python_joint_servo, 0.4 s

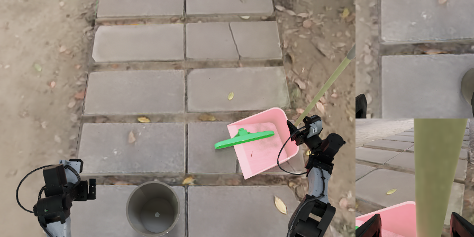R joints -28 120 86 22 -52 -11, 559 -453 236, 90 42 -14, 43 -90 1, 64. L joints 13 79 105 -87 7 12, 278 355 321, 48 -1 -88, -1 -100 1, 98. Camera 1 -3 1420, 43 2 -90, 1 -100 -2
right.servo_j([-0.486, 2.102, 1.500, 0.379, -0.912, -0.188])
right.gripper.move(0.064)
left.servo_j([0.228, 1.387, 1.832, -1.525, 0.116, 0.203])
left.gripper.move(0.098)

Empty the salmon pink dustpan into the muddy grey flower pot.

right.servo_j([-0.488, 2.106, 1.509, 0.386, -0.882, -0.184])
